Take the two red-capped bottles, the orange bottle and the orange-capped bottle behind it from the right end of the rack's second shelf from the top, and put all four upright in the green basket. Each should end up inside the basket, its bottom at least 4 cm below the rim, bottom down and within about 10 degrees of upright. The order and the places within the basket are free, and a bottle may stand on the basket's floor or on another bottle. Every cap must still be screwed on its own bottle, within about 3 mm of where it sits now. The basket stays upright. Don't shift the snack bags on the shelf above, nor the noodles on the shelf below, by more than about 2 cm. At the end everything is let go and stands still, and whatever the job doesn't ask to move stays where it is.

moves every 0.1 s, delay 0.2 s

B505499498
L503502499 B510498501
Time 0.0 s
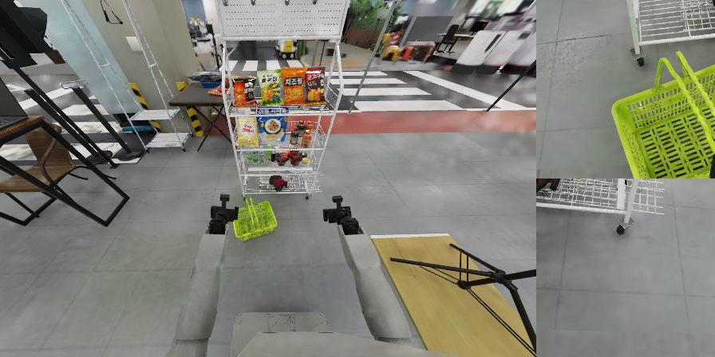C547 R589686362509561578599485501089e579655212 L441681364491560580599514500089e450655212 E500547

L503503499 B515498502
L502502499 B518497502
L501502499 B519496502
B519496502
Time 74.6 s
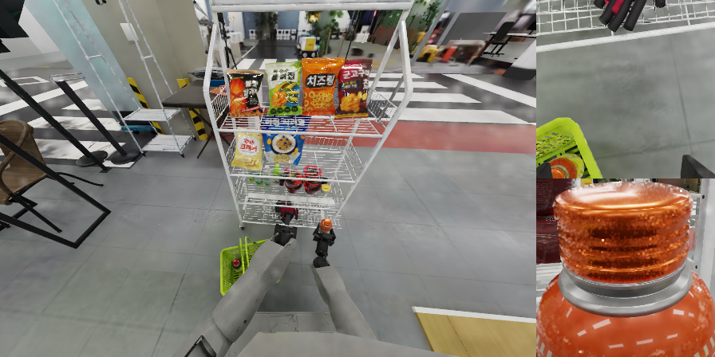C547 R580711350534491594594500466065e566656208 L525696338513584553597501476061e453655222 E500547

R474522499503499500490e493501520 L537496507500505499500e513498523
R475519499503499499490 L537500503500505500500e513498521
R479518499503501500490 L535501503500504500500
R480513501 L531503499
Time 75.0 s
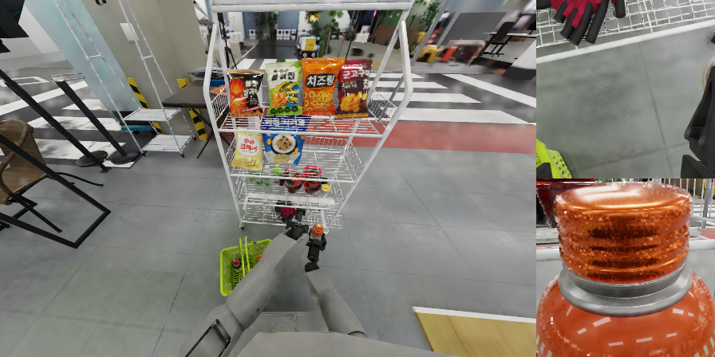C547 R570722347533489594594499467065e562656214 L540695339518584551594500467061e460654230 E500547

R481506503 L527506495
R484501504e499500510 L523507492
R489500503e501500509 L517507493500501500500e504500506
R492500504 L513506495e500500508
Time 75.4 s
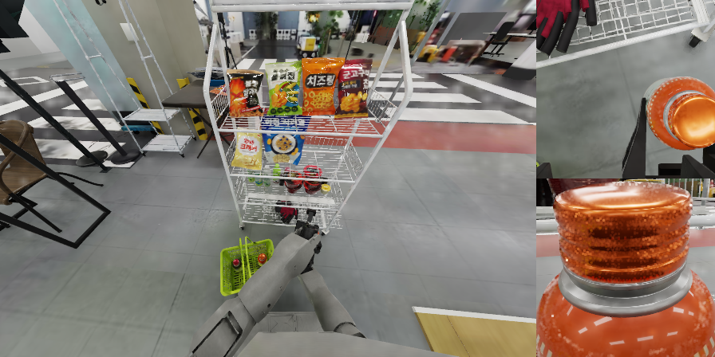C547 R565727346535489593594501465065e558655219 L551696339519584551594499466061e465654233 E500547

R500498503 L506504499
R500497503 L500502503
R497496504 L502503501
R497496504 L505505498
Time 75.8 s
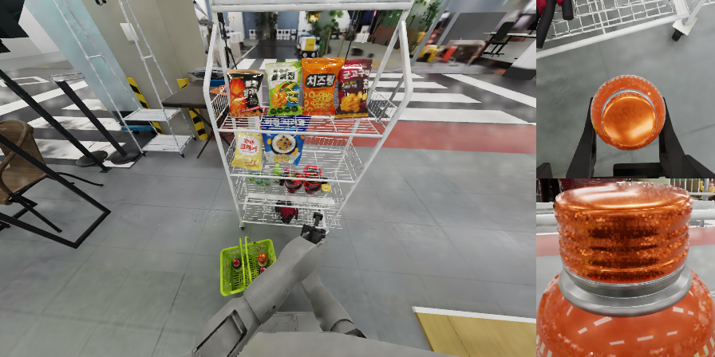C547 R563728346534489593594501466065e558655221 L556698336520584550594499465061e467653234 E500547

R497496504 L505505497
R497496504 L506503496e500500504
R498497503 L507503496e499500505
R499499502 L504503498
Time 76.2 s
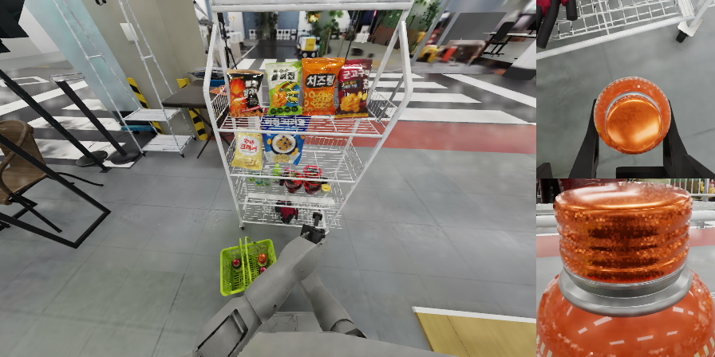C547 R563727346534488593594501466065e558655221 L557699335519584551594499466061e468653234 E500547

L500502502
L498502503
L498501502
L498501502
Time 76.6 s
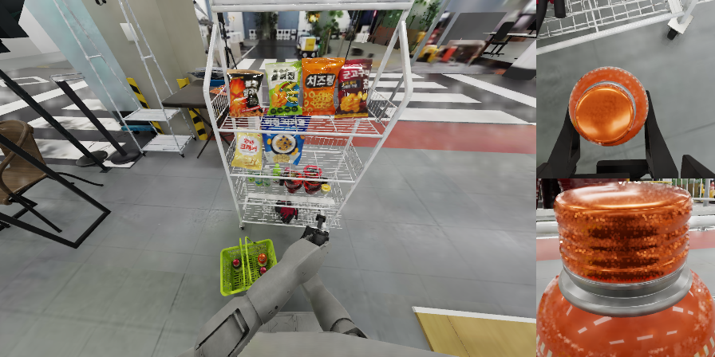C547 R563726347534487593594501466065e558655221 L560700334520584550594499465061e468653235 E500547

L499501501
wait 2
L500508506
L501516511
L502524516
L503527518
L504522514
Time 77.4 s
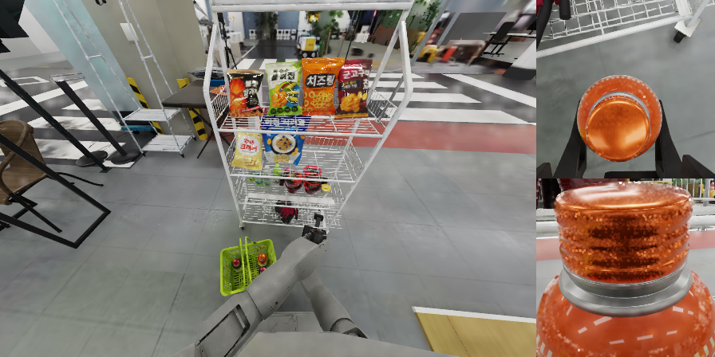C547 R563727347534487593594501466065e558655221 L558705339519584551594499466061e468652238 E500547

L505515510
L504507505500501500460
L504502501500501500460e499499507
L500502500500500501460e498500505
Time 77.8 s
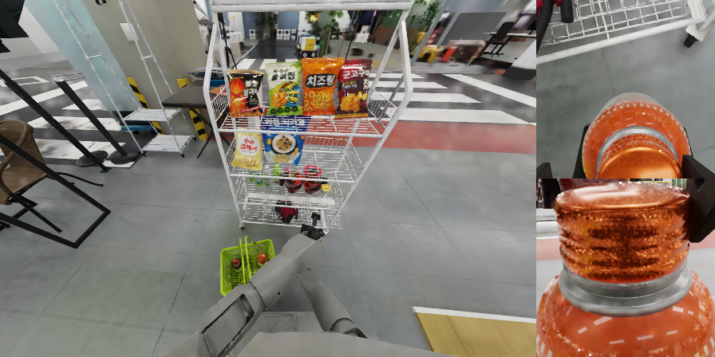C547 R562726347533487593594501467065e558655221 L559712343520584550594499466047e470651242 E500547

R502502499 L500501501500500500463
R500502499 L499502500500500500463
R499502499 L499502500500500500463
R499502499 L500502499
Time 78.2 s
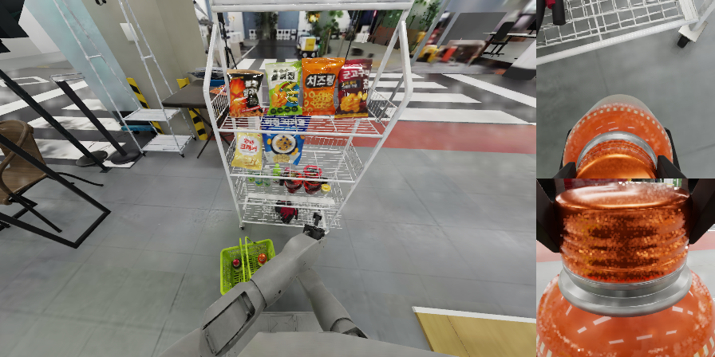C547 R562726347534487593594501466065e558655221 L560711343520584550594499465038e470650244 E500547

R500502500
R501502499500500500526
R500502500501500500526 L499502500
R500502500500500500523
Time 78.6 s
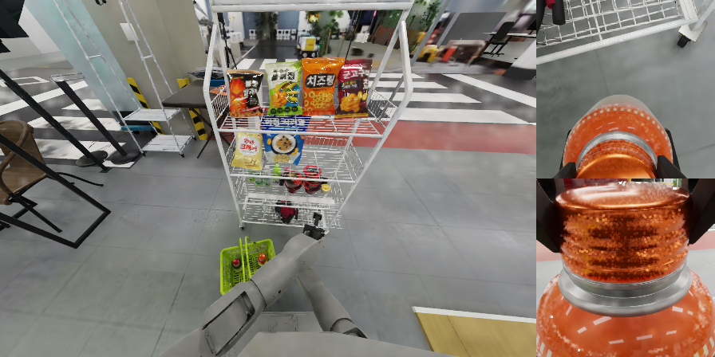C547 R562726347534487593594501466066e558655222 L560711343520584550594499465038e470650244 E500547

R500503500499500499505 L502499501
R500504498 L503498500
R500503499 L505497500
R500502499 L505498500
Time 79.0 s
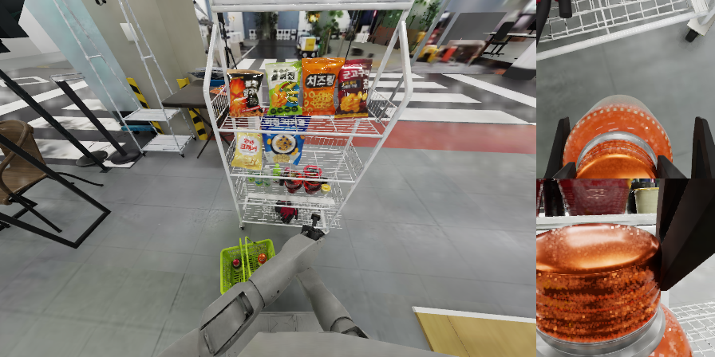C547 R562725348534486593594501466089e558655222 L558713343518585550594500465038e469650244 E500547

R496504489 L503499500
R492507478
R489510467 L490495504
R488513461 L480491508
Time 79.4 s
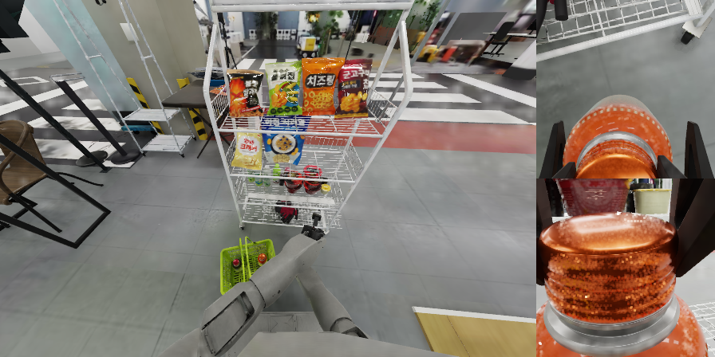C547 R562725345534485593594501466089e558655219 L559713342519585550594500465038e469650244 E500547

R488511466 L477491509
R498499476497500501500 L468492511
R508487482496500502500 L464490511e470500506
R513479485497499502500 L463486511e468499506
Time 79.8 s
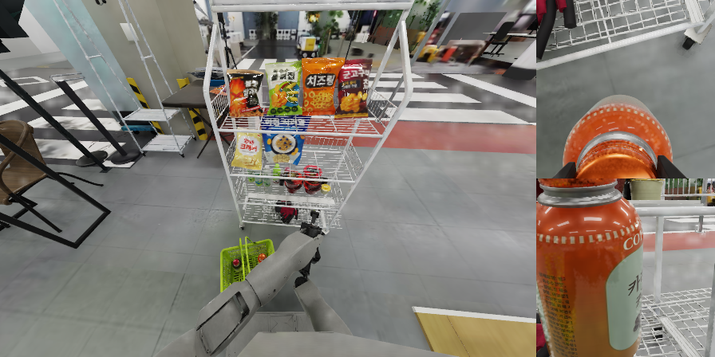C547 R559729331535488593594501465089e558656209 L553708345520584550594499465038e463650244 E500547

R516489486 L472491510
R517490489497500500500 L471491508501497502490
R516487491495500501500 L469490502501497501490
R516478493496499502500 L467487499501497499490e472501494
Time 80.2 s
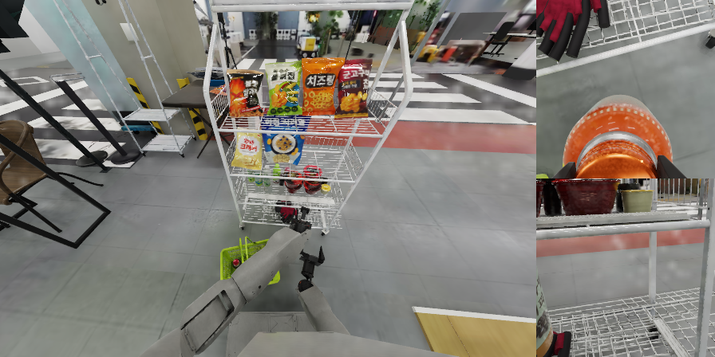C547 R564722328535493593594501465089e563655196 L541703349517584551594501466038e453650245 E500547

R513487494497500501500 L474495499e476500498
R511493494498500500500 L467498497500496502490
R508496495497500500500 L463496494501493502490
R507491496498499501500 L466492488501493499490
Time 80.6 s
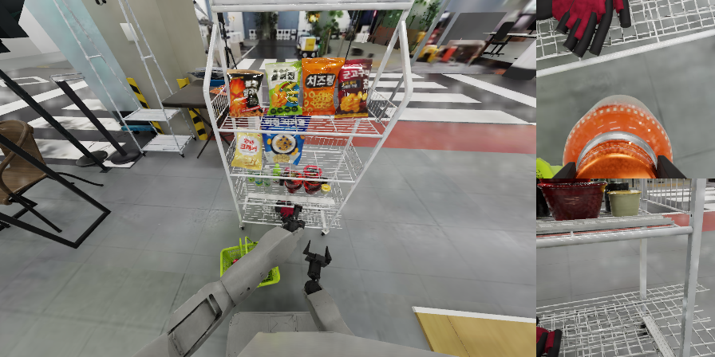C547 R569716326535498594594501465089e567654188 L530699348515584552595501470038e446650242 E500547

R505494497 L477499489500496499490
R503499497 L475502486500495500490
R502503498 L469500484500493501490
R501502500 L464495482501491501490
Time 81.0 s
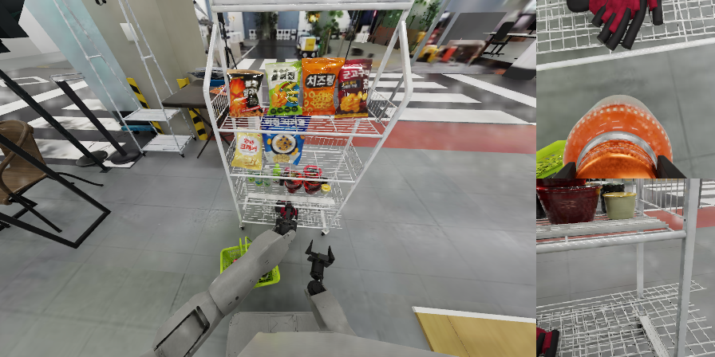C547 R570712325534499594594502466089e569653185 L520696344513583554597500477038e440651234 E500547

R501502500 L477499486500495500490
R500502500 L475501485500495500490
L470499484501493500490
L464495482502491500490
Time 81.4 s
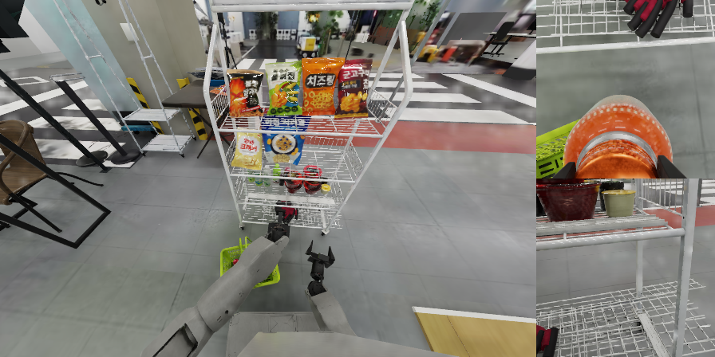C547 R570712325534499594594502466089e569653185 L510694338508583556599500486038e435652225 E500547

L475501484500494501490e499504470
L474502485500494501490e502504468
L474500482500494500490
L473497478501494499490
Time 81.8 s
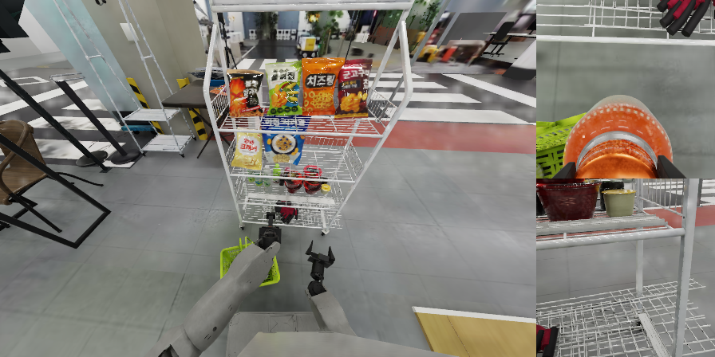C547 R570712325534499594594502466089e569653185 L497692334500581558600502498038e432652215 E500547

L477501484500495500490e501501472
L470503486500495502490e502501470
L470502483500495501490
L472499478500496499490
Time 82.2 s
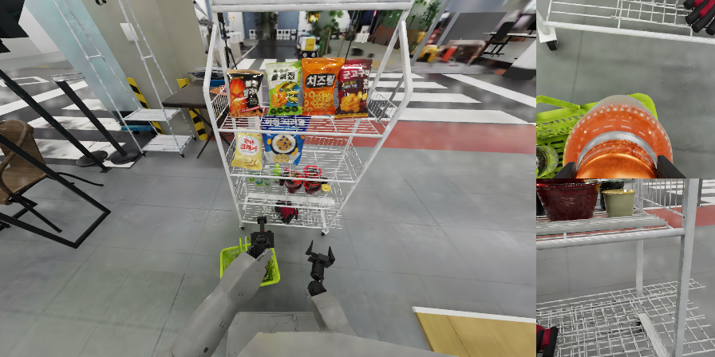C547 R570712325534499594594502466089e569653185 L486690328495580559600502506038e431652204 E500547

L480502484e500498474
L472503487500497501490e500497473
L469502484500496501490
L471502479500498499490
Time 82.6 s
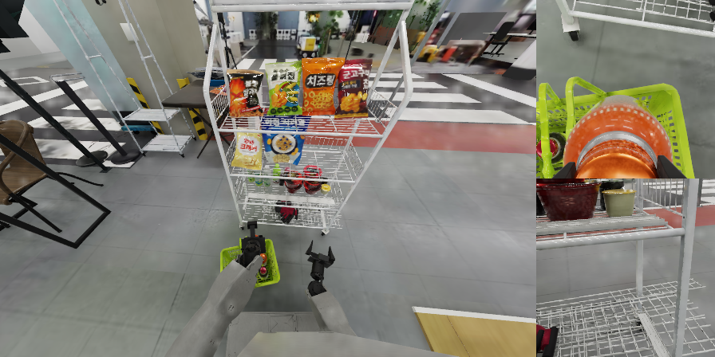C547 R570712325534499594594502466089e569653185 L477689322492580560599502511038e429650194 E500547

L478504485e494494477
L471504486500498502490e496494477
L471503483
L471502480500498499490
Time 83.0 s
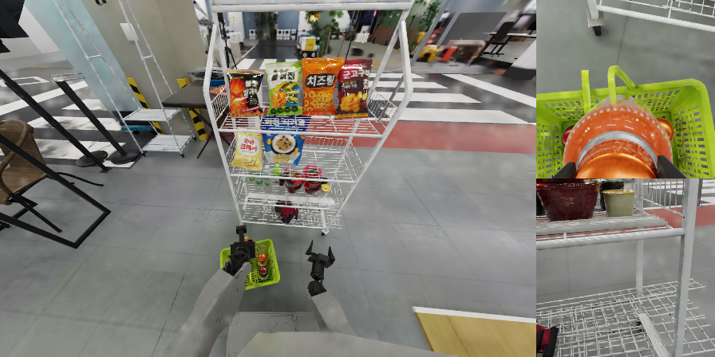C547 R570712325534499594594502466089e569653185 L466689316490580560599502514038e426647185 E500547

L474504486e490492482
L472505486e492492481
L474505484500499500490
L468505481500498500490
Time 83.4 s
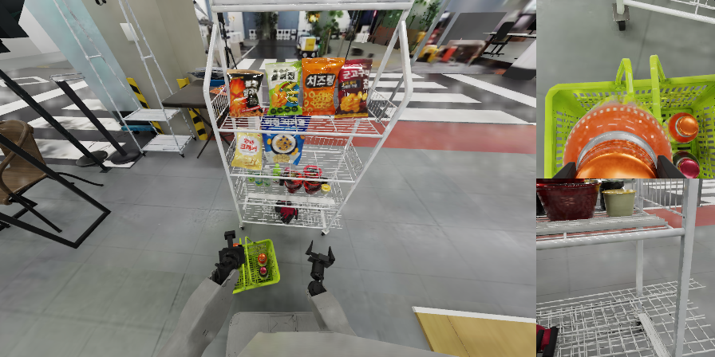C547 R570712325534499594594502466089e569653185 L457689311490580560599500516038e422644177 E500547

L475506485
L480516486498499501490
L482524488
L479531485498499500490
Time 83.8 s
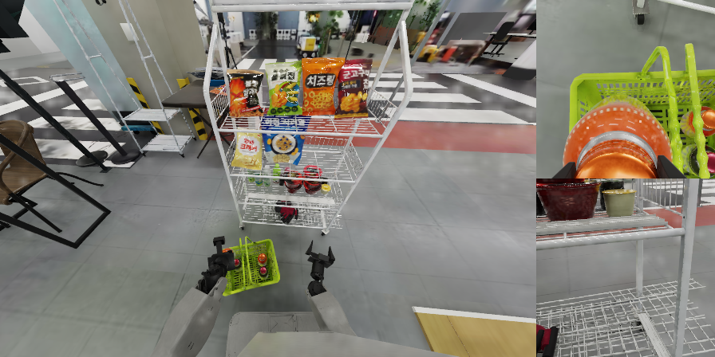C547 R570712325534499594594502466089e569653185 L447691305488580559598500519038e418639171 E500547

L481521488
L489524492498499501490
L498530497498500500490
L497538497
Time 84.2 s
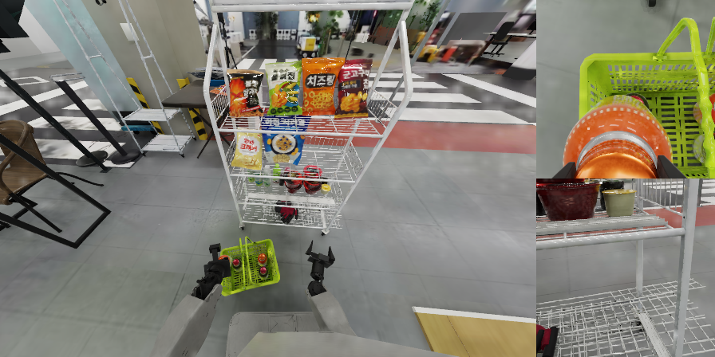C547 R570712325534499594594502466089e569653185 L442700301488581558598500520038e416637168 E500547

L497527498e507506502
L498525498498500500490e509506502
L500526498
L499527498498500500490
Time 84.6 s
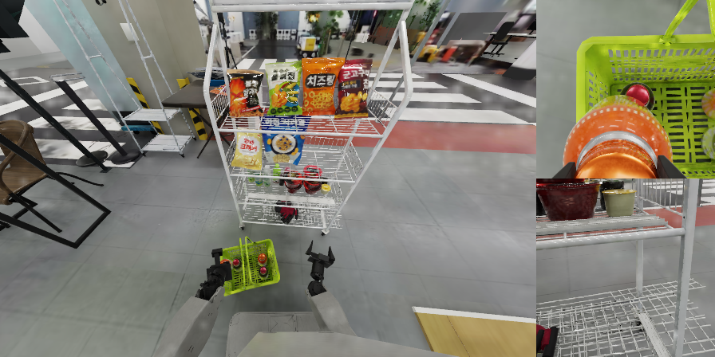C547 R570712325534499594594502466089e569653185 L443712299489582555598500519038e417639169 E500547

L498522499
L498517500
L497513501500500500490
L498512501
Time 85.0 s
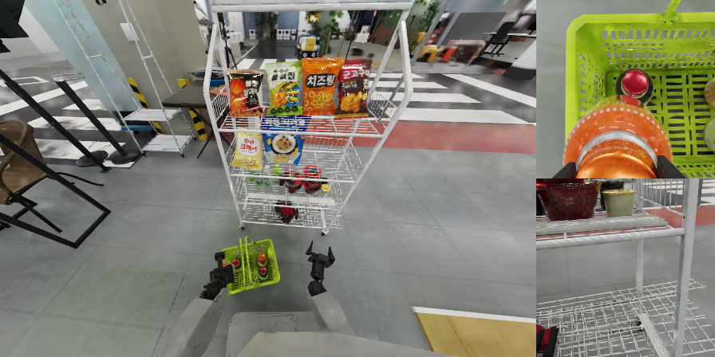C547 R570712325534499594594502466089e569653185 L443721298489584554598500519038e419640171 E500547

L499510501
L498509501
L499509500499500500490
L498509500
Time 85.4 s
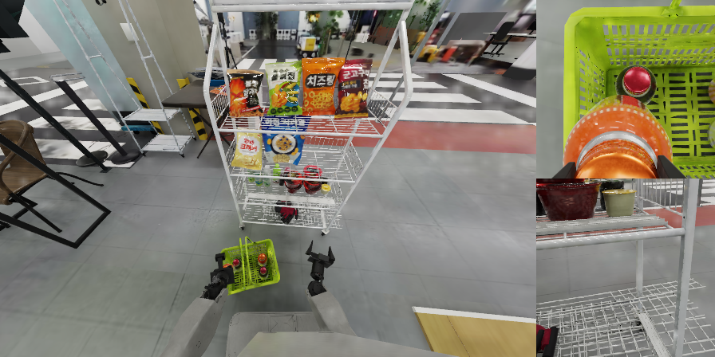C547 R570712325534499594594502466089e569653185 L443725298490584553598500519038e420641172 E500547

L498508501
L498506501
L498503501
L498501501
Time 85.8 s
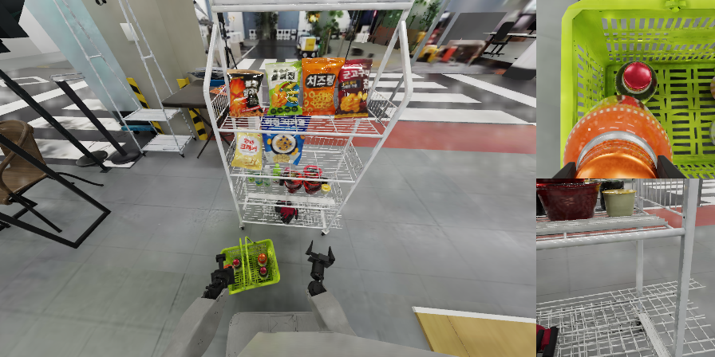C547 R570712325534499594594502466089e569653185 L443728297490585552598500519038e420641173 E500547

L499501501
L499501501
hold
L499501501
L499502500
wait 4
L500515502497500499490
L500528504494500499490
L500536507492499499490
L501537508492499498490
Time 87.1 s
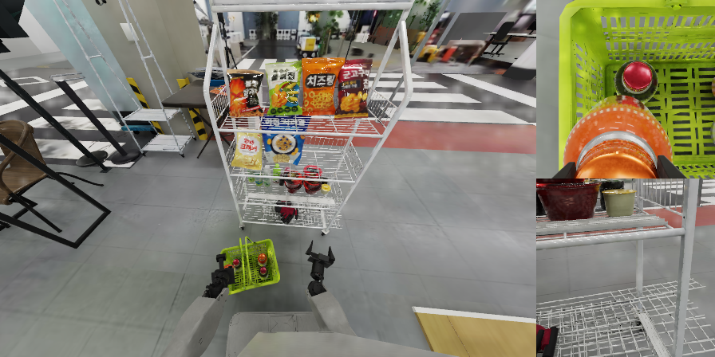C547 R570712325534499594594502466089e569653185 L442733298490586549598501519038e421643176 E500547

L503535509492499497490
L503536507493500498490
L505537505494500499490
L504536505495499499490
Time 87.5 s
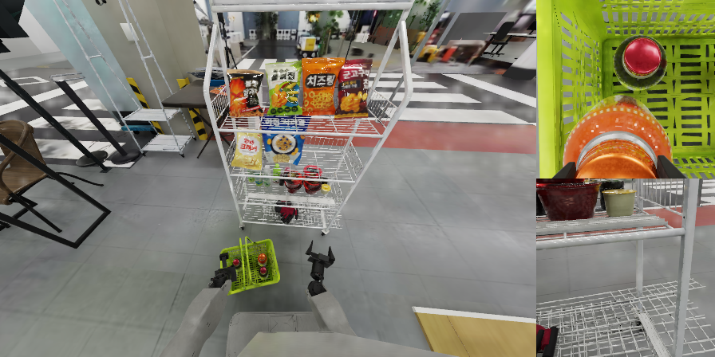C547 R570712325534499594594502466089e569653185 L443747301492591540598500520038e425647185 E500547

L507536504496499499490
L509537503
L509536502498500499490
L508536501
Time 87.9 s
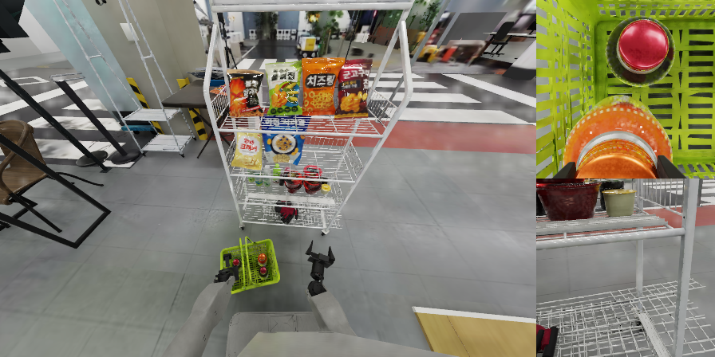C547 R570712325534499594594502466089e569653185 L444762302492593535598500521038e430651194 E500547

L507536502e521509522
L505529502e519507519
L506523501
L504513501499500499519
